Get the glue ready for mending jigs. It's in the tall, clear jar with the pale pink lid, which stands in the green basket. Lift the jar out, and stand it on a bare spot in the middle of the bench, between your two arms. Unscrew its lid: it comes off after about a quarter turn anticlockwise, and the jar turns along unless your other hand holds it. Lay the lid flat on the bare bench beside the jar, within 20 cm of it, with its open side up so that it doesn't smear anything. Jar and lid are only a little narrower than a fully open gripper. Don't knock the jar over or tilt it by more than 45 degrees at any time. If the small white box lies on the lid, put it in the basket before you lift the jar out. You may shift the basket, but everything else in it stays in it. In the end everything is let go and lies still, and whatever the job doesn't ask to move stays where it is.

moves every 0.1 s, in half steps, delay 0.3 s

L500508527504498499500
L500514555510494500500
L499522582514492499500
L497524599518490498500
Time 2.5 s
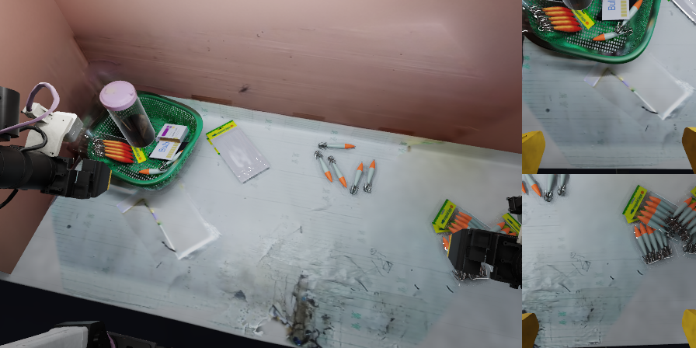C560 R590627286511589545598499479094 L415629322508589544599499483094

L496520605522488499500
L497508580520490500500
L497506582521490502500
L494506587523490501500
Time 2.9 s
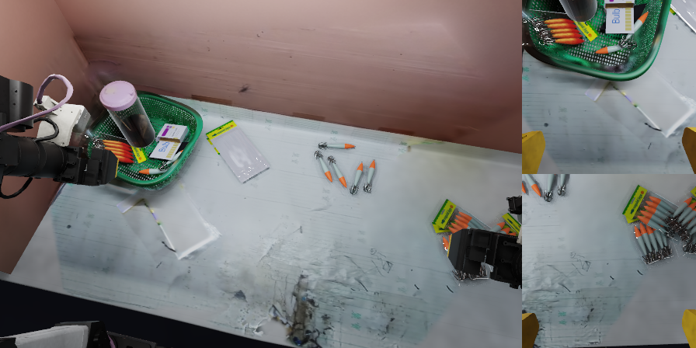C560 R590627286511589545598499479094 L414634332508588547599498486094

L493516600523488501500
L493514579518490500500
L491510582518490500500
L490508588522490499500
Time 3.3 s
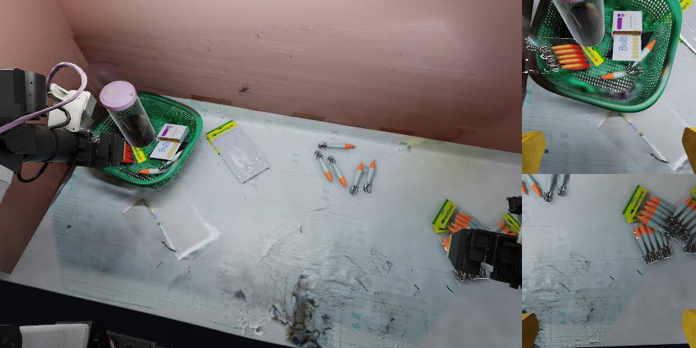C560 R590627286511589545598499479094 L414636343506584554599499490094

L487512601523488501500
L489508580518490500500
L485508581520488500500
L482502586523488501500
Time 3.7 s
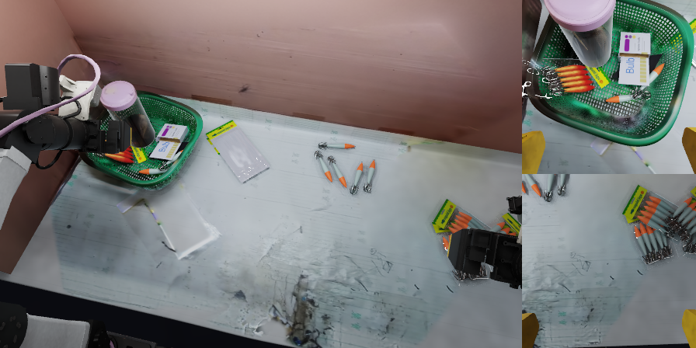C560 R590627286511589545598499479094 L413640355505580560600499493094

L480502594525488501500
L481504582521490502500
L481494574522490499500
L480480568525490501500
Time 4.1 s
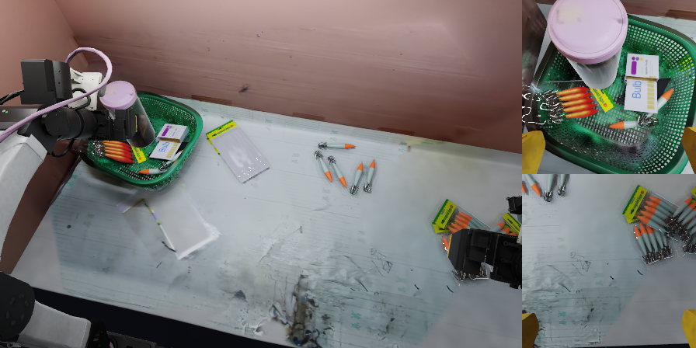C560 R590627286511589545598499479094 L412644366503577564600499496094

L479478566523490501500
L482480559521490502500
L483480553518492500500
L483480545516492501500
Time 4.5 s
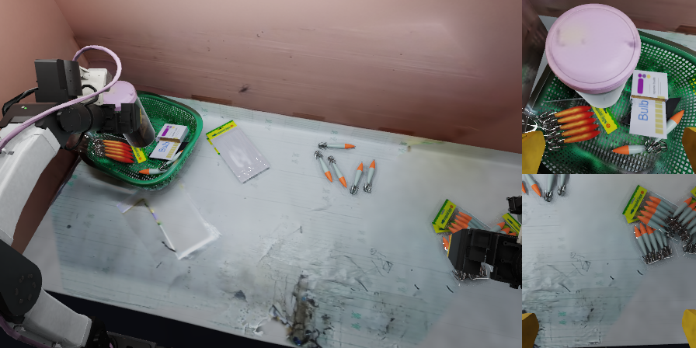C560 R590627286511589545598499479094 L411648374502574568600499499094

L483478543516492501500
L484480540515492501500
L486480538515492501500
L484480538515492501500
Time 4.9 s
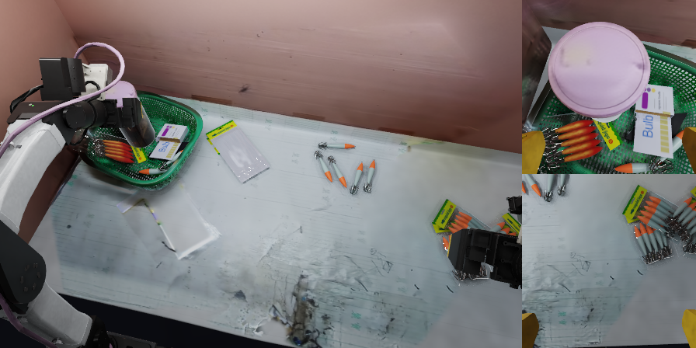C560 R590627286511589545598499479094 L410650379500571570600499500094

L485480534513494501500
L486478528513494501500
L487478523511494502500
L488478521510494500500
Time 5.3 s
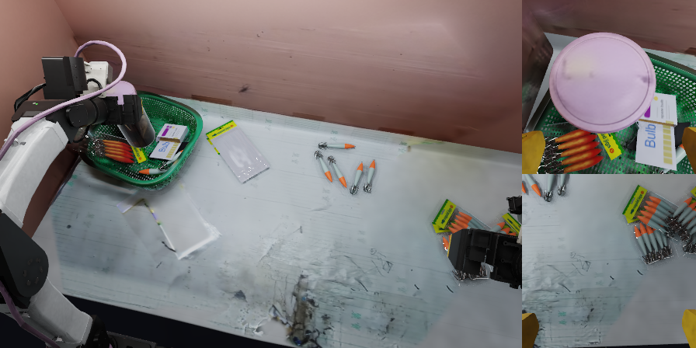C560 R590627286511589545598499479094 L410650382500570572600499501094

L488478519510494500500
L490480519508494500500
L491482516508496500500
L494490510
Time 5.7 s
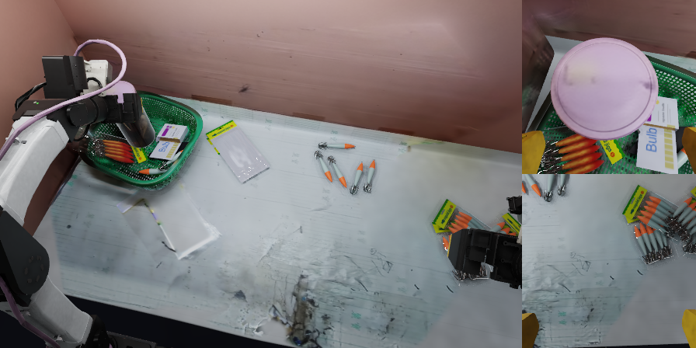C560 R590627286511589545598499479094 L409650383499569573600499502094

L497498505
hold
hold
L502504498
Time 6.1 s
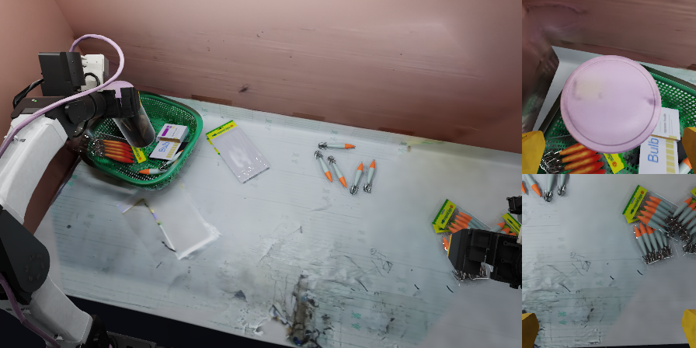C560 R590627286511589545598499479094 L408647385498566575600499504094

hold
L502504498
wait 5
L501516504
L500530508
L498536521
L498538529
L499528533
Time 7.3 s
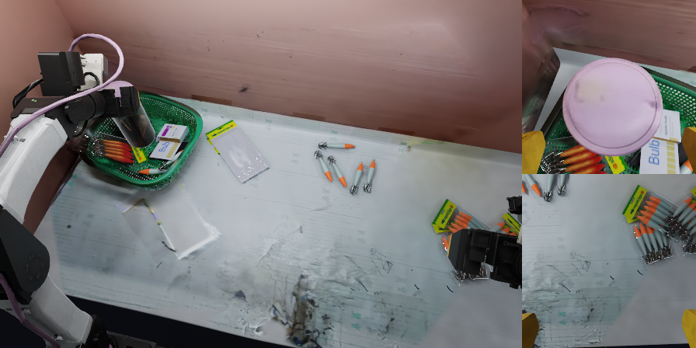C560 R590627286511589545598499479094 L408647386498565576600499504094

L498508527
L498486527506502501500
L500476527508502500500
L498478527508502500500
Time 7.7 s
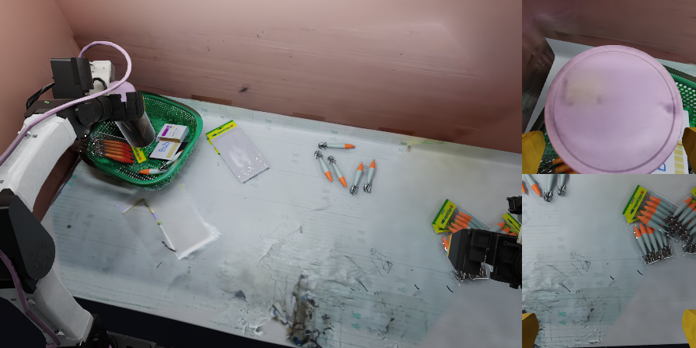C560 R590627286511589545598499479094 L408656389498568573600499504094

L499488525
L499494525
L499494525
L500490518
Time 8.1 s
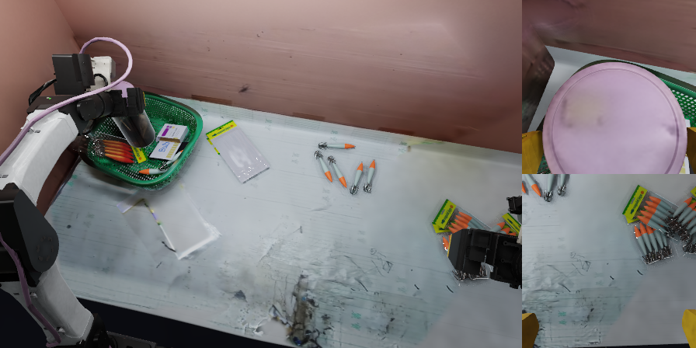C560 R590627286511589545598499479094 L408655392498567574600499504094

L500488510
L499486506
L499486506
L501490506
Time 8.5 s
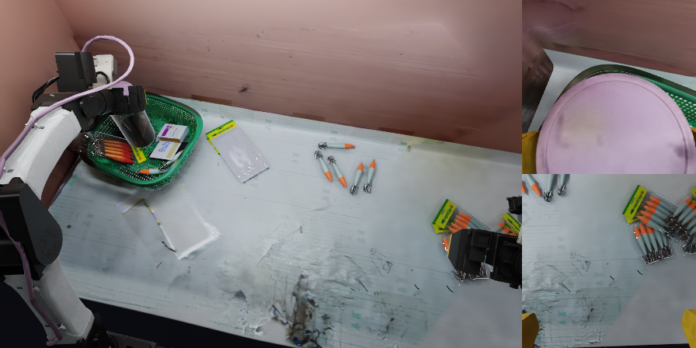C560 R590627286511589545598499479094 L408656394498567574600499504094

L500496502
hold
hold
hold
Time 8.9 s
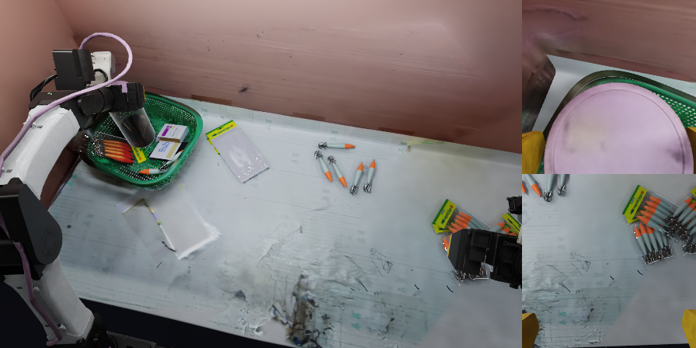C560 R590627286511589545598499479094 L407654395497565576600499505094

hold
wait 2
L502500500498500500460
L502500500498500500460
L500500500498500500460
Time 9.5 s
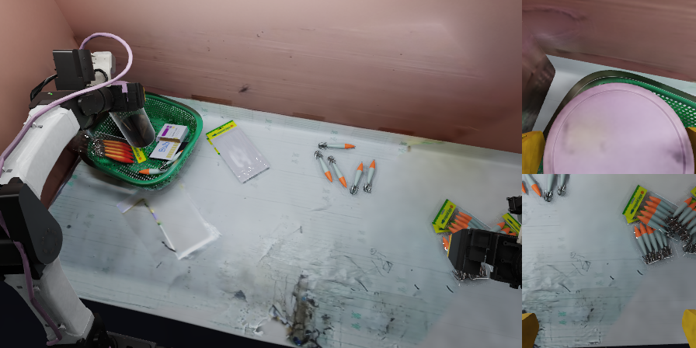C560 R590627286511589545598499479094 L407654395498566575600499504094

L500502498500498500460
L500502498500498500460
L500480498
L502460498
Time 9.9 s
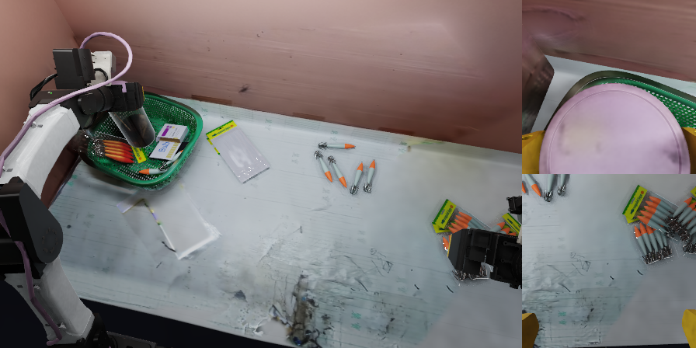C560 R590627286511589545598499479094 L407654396498566575600499504088

L502424498
L500392500
L504362499508500500490
L508344498515500501490
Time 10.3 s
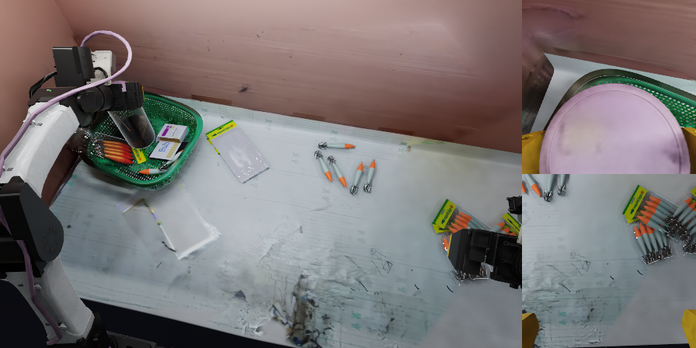C560 R590627286511589545598499479094 L407653395498568573600499504088

L525352484515500501490
L541372471511500502490
L548414465506498501490
L549446469
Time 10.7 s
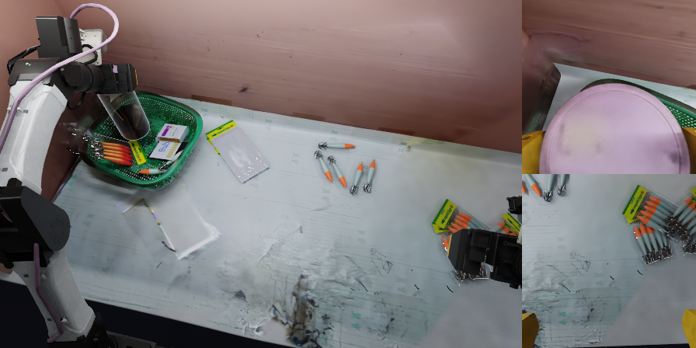C560 R590627286511589545598499479094 L407638396498569572600499504088

L538466475506496499490
L520458481510494498490
L512446487516492501490
L508430488520492500490
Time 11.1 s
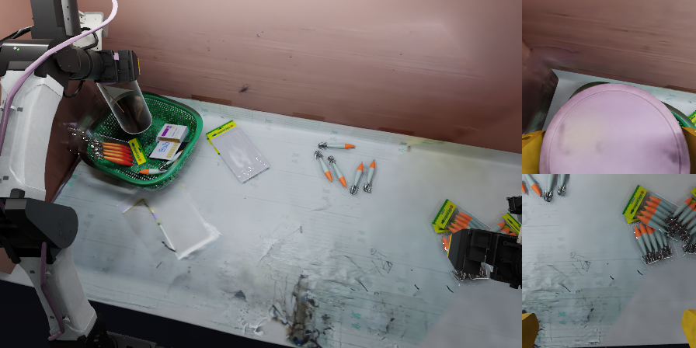C560 R590627286511589545598499479094 L415629391499570571600500501088

L512426487522494499490
L515420486524494499490
L515420484524496499490
L509416486526496498490
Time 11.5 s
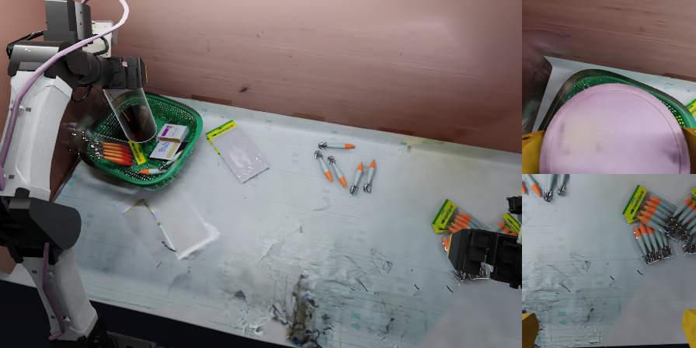C560 R590627286511589545598499479094 L417633390498574567600500502088

L503410487528494498490
L500406490528494498490
L498404492530494498490
L501406494528496498490
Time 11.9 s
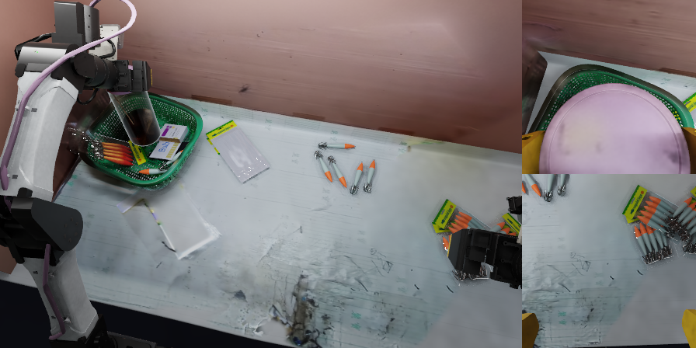C560 R590627286511589545598499479094 L419635389499575566600501502088

L501406494528496498490
L501412496528496498490
L502422498526498498490
L501444504520498500490
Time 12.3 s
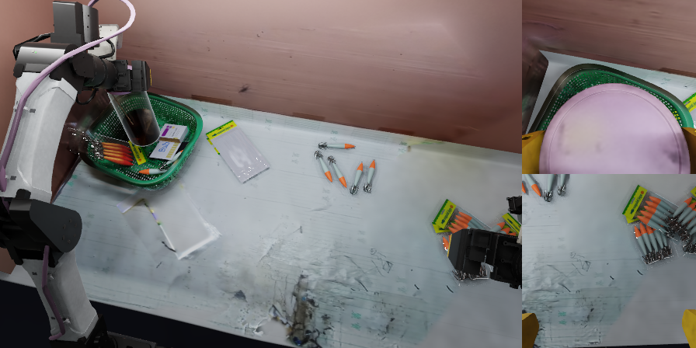C560 R590627286511589545598499479094 L419633388498575566600500503088

L500476508510498500490
L500508510
L500524510
L502524508
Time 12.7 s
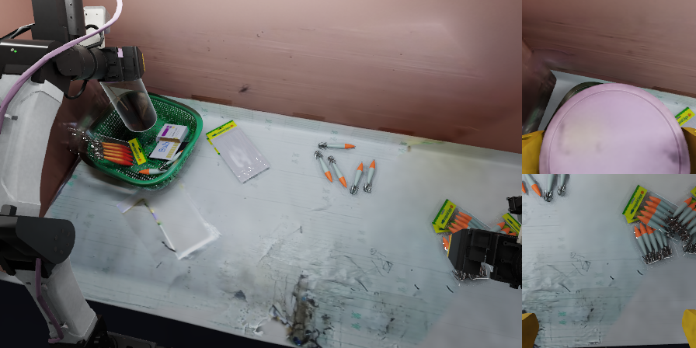C560 R590627286511589545598499479094 L419621387497566575600499504088

L502524508
L502522508
L501520506
L501512504
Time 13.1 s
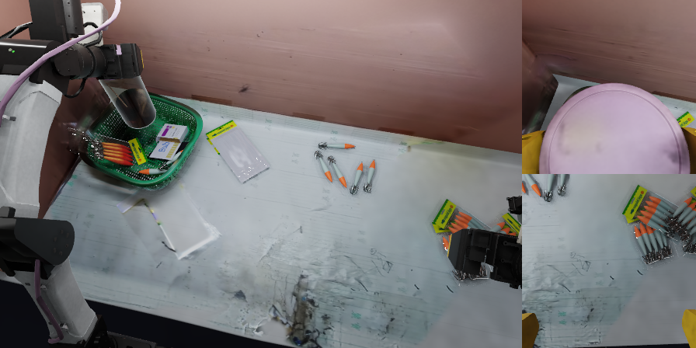C560 R590627286511589545598499479094 L419620387497565576600499505088

hold
L499494496
L499494496
L499496496
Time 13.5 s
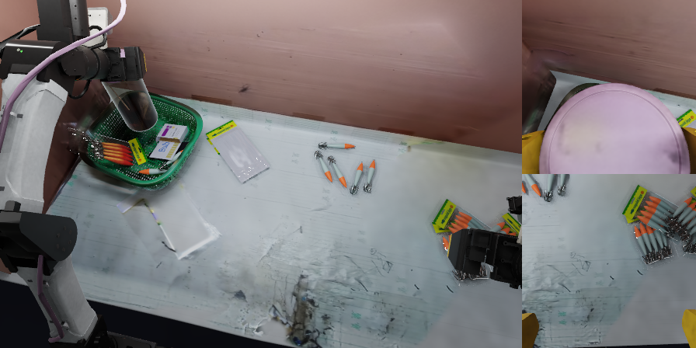C560 R590627286511589545598499479094 L419623388497567575600500505088

hold
hold
hold
hold
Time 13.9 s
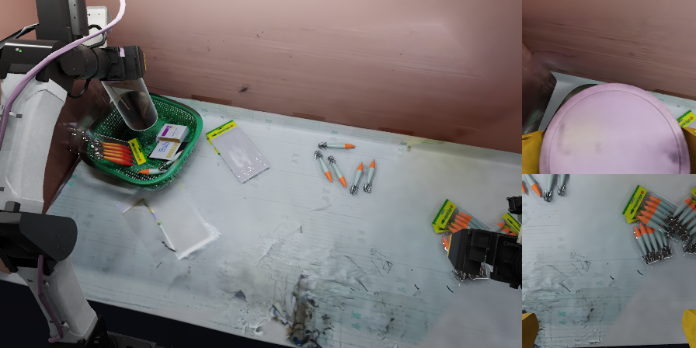C560 R590627286511589545598499479094 L419623388497566575600500505088

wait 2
R485512507507492503500 L518498488502512500490
R470526515511486506500 L536498478502522500490
R452540525520478508500 L561498460502534500490
R436540536529470510500 L583484447504544499490
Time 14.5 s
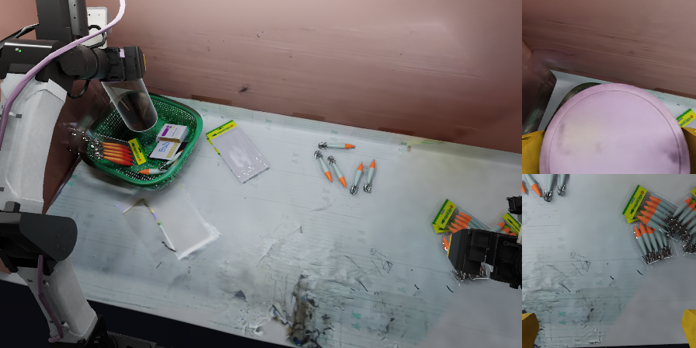C560 R590627287511589545598499479094 L419623388497567574600500505088

R445526539530470508500 L578466452510542498490
R444522545535470509500 L578458454514544497490
R442524552537468510500 L576464453514546497490
R446522544533470509500 L565476459510540498490
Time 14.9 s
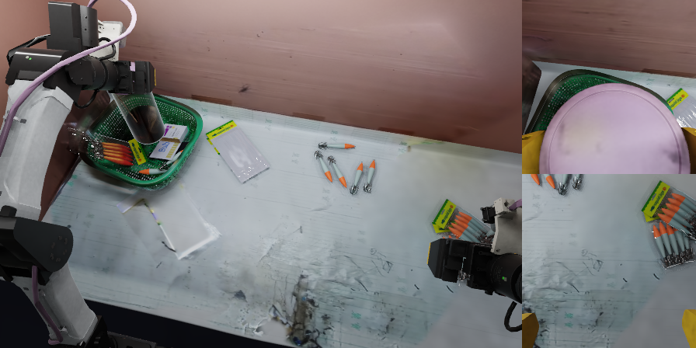C560 R583636287503587549599504487094 L426628383505571570600500492088

R442522545535468509500 L572482454508544498490
R439520550539466510500 L579484450507548496490
R442518543535470509500 L569486452505542497490
R440518544535468509500 L574482447507546496490
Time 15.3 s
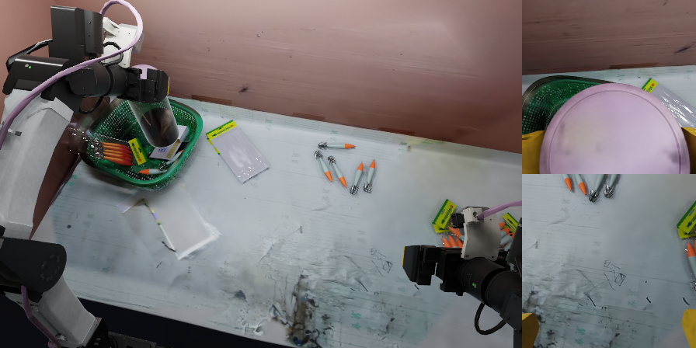C560 R576643291492581558600510500094 L436624377519569570597499474088

R437516548539466510500 L580480444507548496490
R443514541535470509500 L568484446505544497490
R439516542537468510500 L576486443505546495490
R436512545541466512500 L578492436503550495490
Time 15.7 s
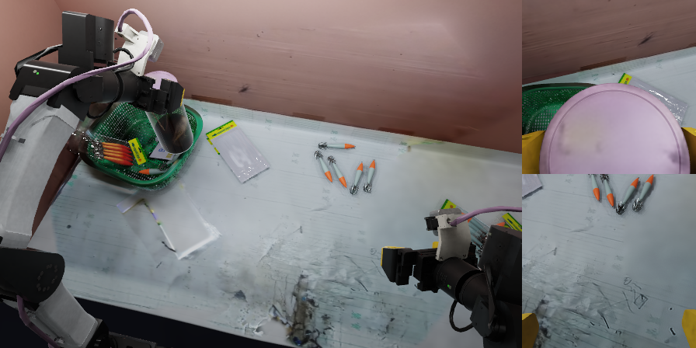C560 R568650296480573565598514515094 L446624371532568566590499457088

R443510537537470510500 L567496441501544496490
R439512538539468510500 L572500435501548496490
R434512545541466512500 L575508431499550496490
R441514539535468511500 L562508437499544496490
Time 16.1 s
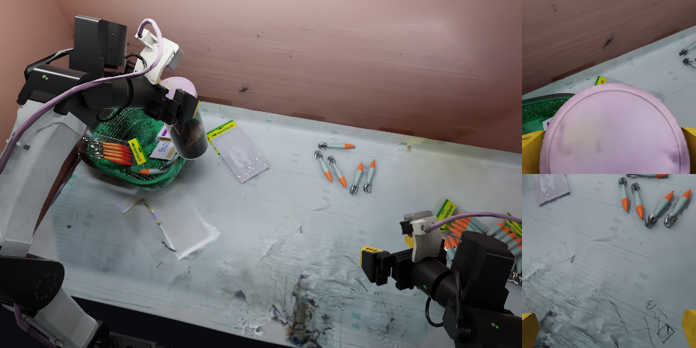C560 R560658300467564569594517529094 L457624366544567560580500440088

R439516538535468511500 L568516434499546494490
R435510541541466512500 L569522432499550494490
R440506534537470510500 L560520438499544494490
R439512532537468512500 L566518437501548494490
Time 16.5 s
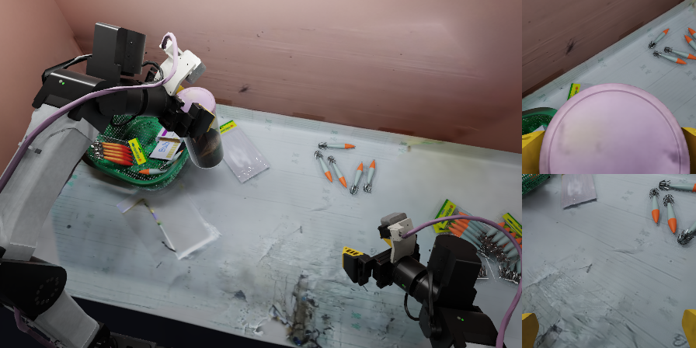C560 R551665304455554571588517544094 L467625360554567550568500427088

R436506534542468513500 L572518435502552491490
R441504529537470512500 L563518443500546492490
R436508528538468514500 L569524440500550492490
R435502530544468515500 L573532439498552492490
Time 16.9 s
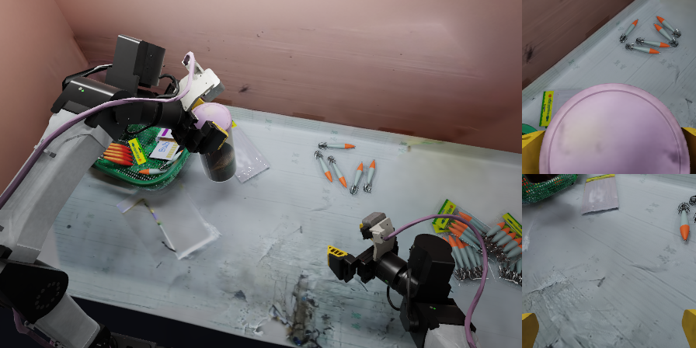C560 R543672309443544570581515557094 L475630353562568539553500415088

R442500525540470514500 L564538445496546493490
R439506519540468514500 L570550444492550493490
R437498522544466515500 L573558441490552494490
R441498521538470514500 L563552450490546494490
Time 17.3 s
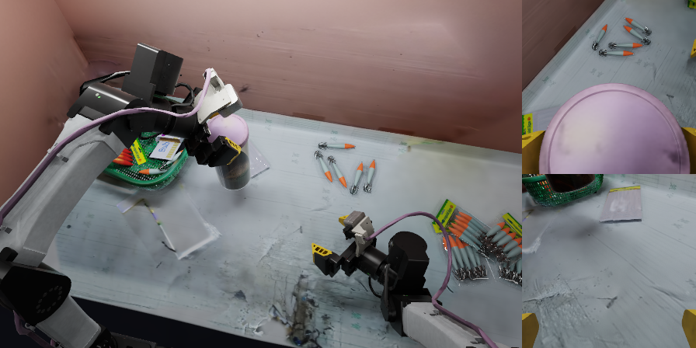C560 R535680314432533565571512569094 L484631347569567528536502407088

R460480513531478512500 L567550442490548494490
R478460505526488509500 L568546436490552494490
R488462501520492506500 L561538442490546494490
R489478498511494504500 L553542443488542492490
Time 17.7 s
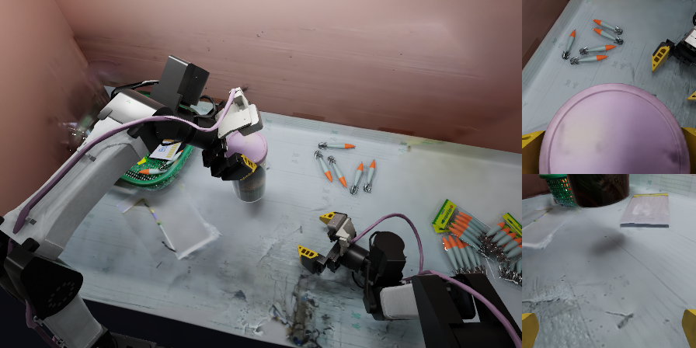C560 R527687317422522559561508579094 L493637341572568515518502402088

R491486496507494503500 L540540448488536492490
R491488496505494503500 L531540452488532492490
R493492497503496503500 L525542456486528493490
R494496499 L520544461486524493490
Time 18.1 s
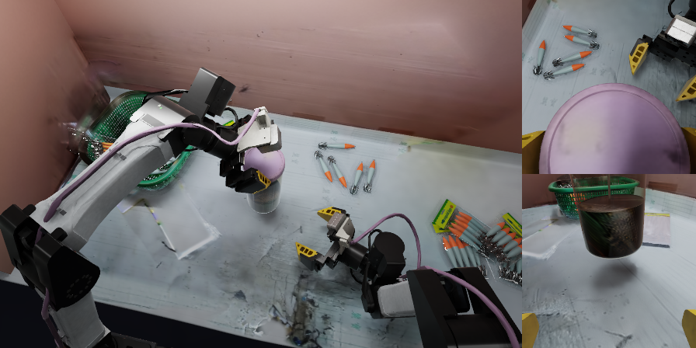C560 R526683318420516558559502580094 L502644337573568502501503400088

L513546464484518493490
L509544467484516493490
R502506500 L508542470484514493490
R502506500 L508536470484514493490
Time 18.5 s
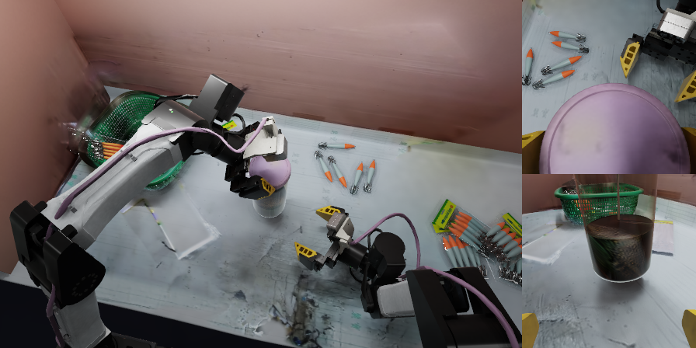C560 R525681317419513557558501582094 L505647335573568498493504400088

R502504500 L508534472484512493490
R502504500 L508534470484512493490
R502504500 L508530470484512493490
L507526468484512493490
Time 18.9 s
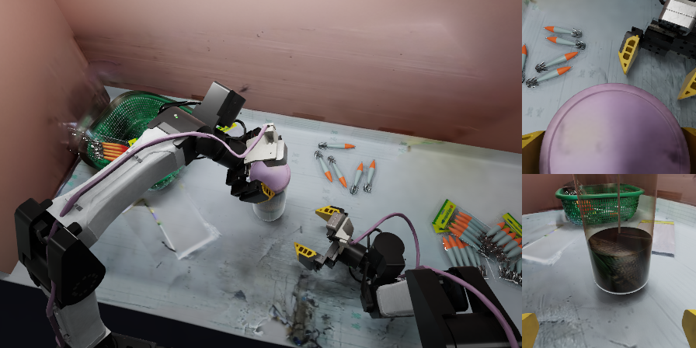C560 R525681317419513557558501582094 L505651335573568497492504400088

L505520468484512493490
L505518468484512493490
L505518466482512494490
L505518464482512494490
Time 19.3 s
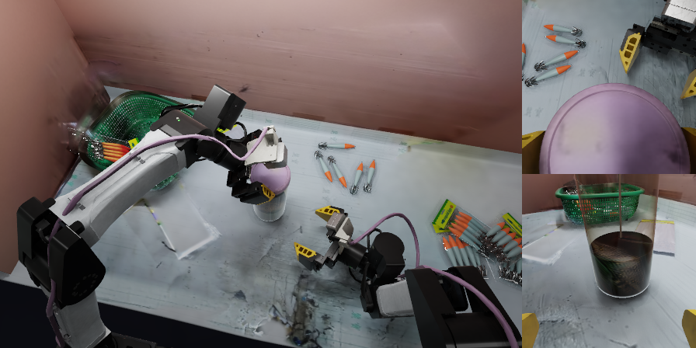C560 R525681317419513557558501582094 L505653335573568497492504400088

L503514469485512495490
L505506474487510495490
L504506481489508496490
L501506484492504500490
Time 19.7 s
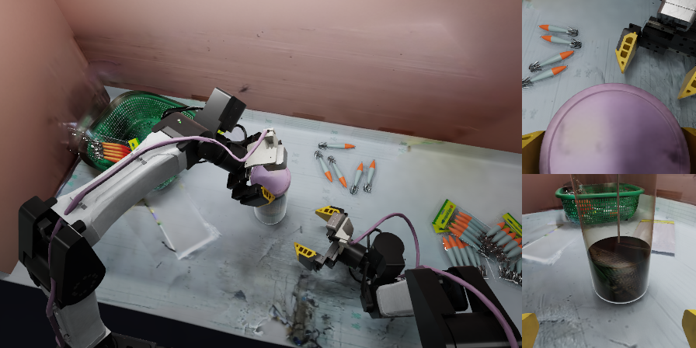C560 R525681317419513557558501582094 L505654334574567495490502400088

L500506490494502501490
L497504495
L497504495
L497504497
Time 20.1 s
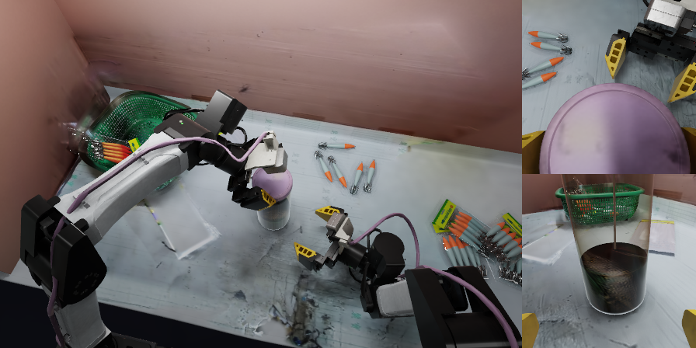C560 R525681317419513557558501582094 L506654331575565490487499401088

L497504497
L497504497
L497504497
L497504497
L497504497
L497504497
L498504498
L498504498
L498504498
R481502518502500502500 L498504498
R463504537505500505500 L498506498
R445502557508500510500 L498506498
R437490567513500514500 L498508498
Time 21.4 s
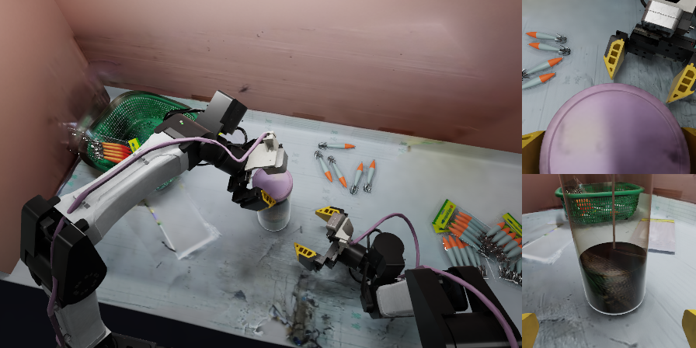C560 R525682317419514557558502582094 L506654331575565489486499401088

R443480566517502513500 L498508498
R465472544515502511500 L498508498
R471472535512504508500 L498508498
R472476531510504506500 L498508498
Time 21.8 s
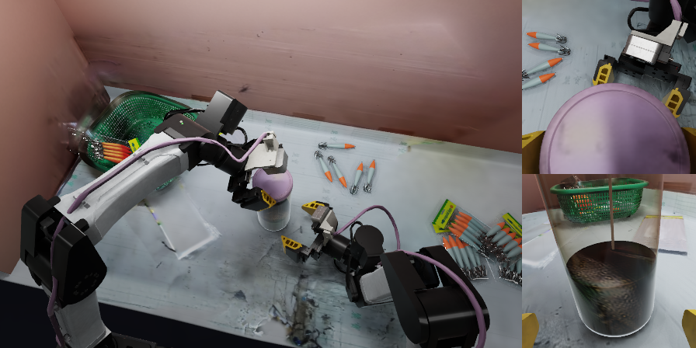C560 R516687324418512556556504583094 L506654331575565489486499401088

R464478532510502506500 L498508498
R467484528509500504500 L498508498
R474486522507502505500 L498508498
R480488519505502503500 L498508498
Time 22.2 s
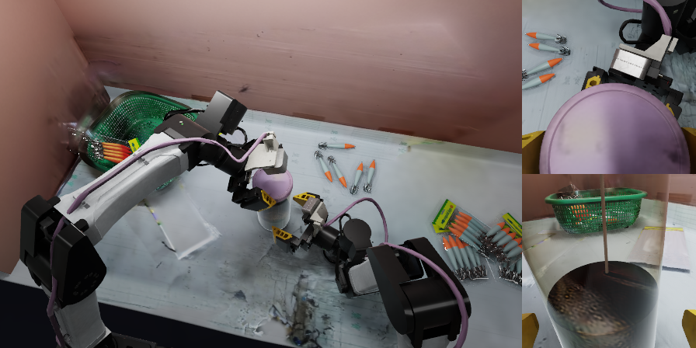C560 R511685329418508557557503582094 L506654331576565489486499401088

R479486517 L498508498
R479486517 L498508498
R479490517 L498508500
R479494517 L498508500
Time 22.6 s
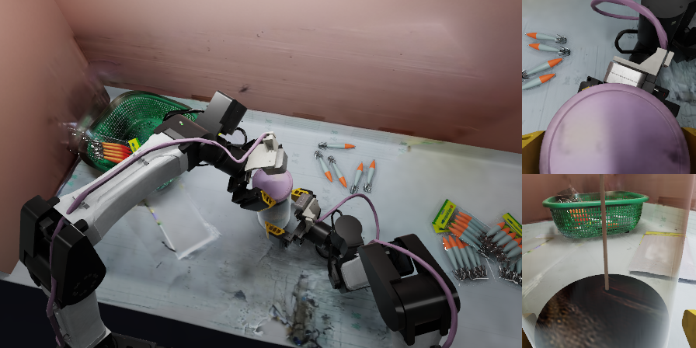C560 R508685332418507557557502582094 L506654331576564489486499401088

R483496514 L498508500
R488496511 L498508500
R493494508 L498506500
R493494508 L498506500
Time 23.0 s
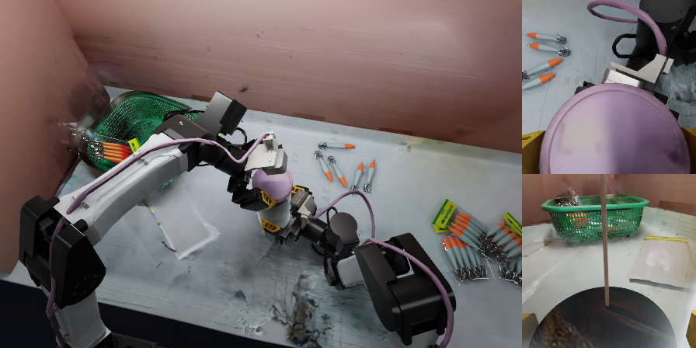C560 R505684334418506557557501582094 L506654331576564489486499401088

R493494506 L498506500
R493494506 L498506500
R495494505 L498506500
R495494503 L498506500
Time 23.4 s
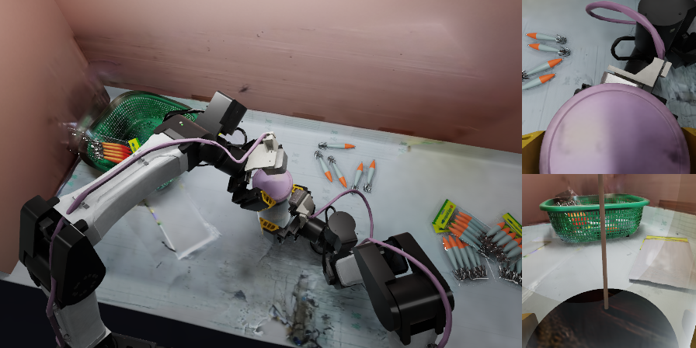C560 R505684334418506557557501582094 L506654331576564489486499401088

R495496503 L500506500
R495496503 L500506498
R497496503 L500506498
R496496501 L500506498
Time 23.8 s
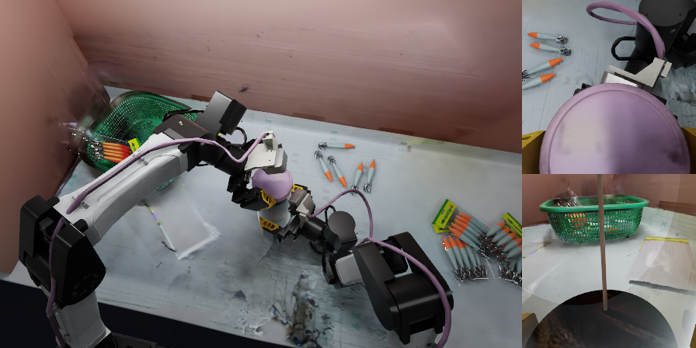C560 R505684334418506557557501582094 L506654331576564489487499401088

R498496500 L500506498
R498496500 L500506498
R498496500 L500506498
R498496500 L500506498
L500506498
L500506498
L500506498
L502506498
L502506498
R497496497 L502506498
R498496492 L502506498
R498496492502500500460 L502506498
R498496492502500500460 L502506498
R505496497504502499460 L501504494
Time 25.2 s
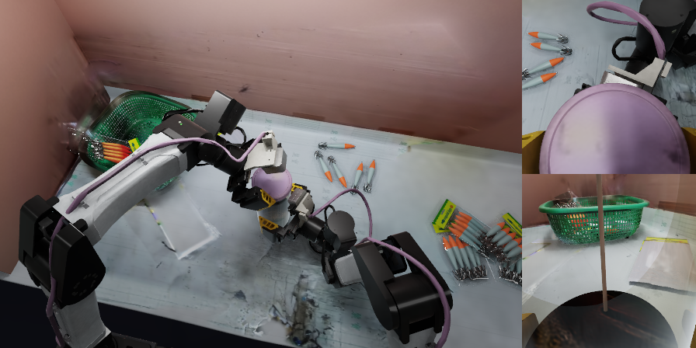C560 R504684335418505557557502582094 L506654331576564490487499401088

R505496497504500499460 L503504493
R505496497504500499460 L503506493
R505496497 L501504494498492500490
R505496497 L501504496498482500490
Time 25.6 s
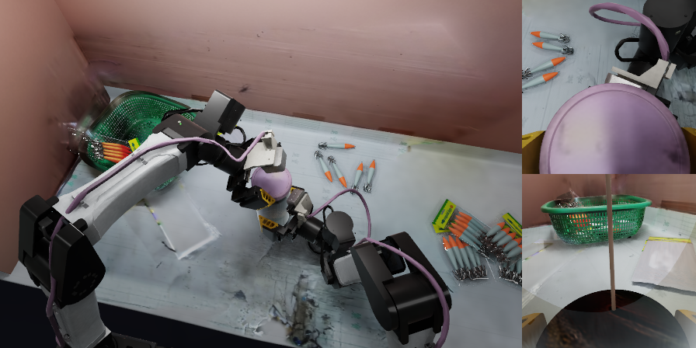C560 R503684334418505557557502582083 L506654332576564490488500401088

R505496497 L502504498498466500490
R506496499 L504502501497452503490
R506498499 L505502505495444503490
R505498503 L504502509495438503490
